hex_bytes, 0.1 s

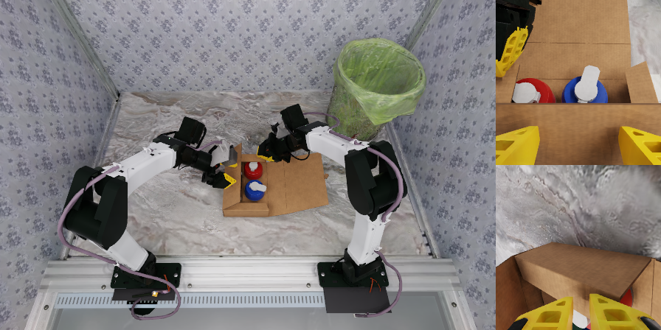R 44 777 490, -65 75 14, 74 67 -13, 10. L -52 730 395, 81 59 -5, -2 -5 -100, 55. Camera 853, -1 87 50, 100 1 0

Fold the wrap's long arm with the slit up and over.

800800800800800800E417AB7FF875800800800689
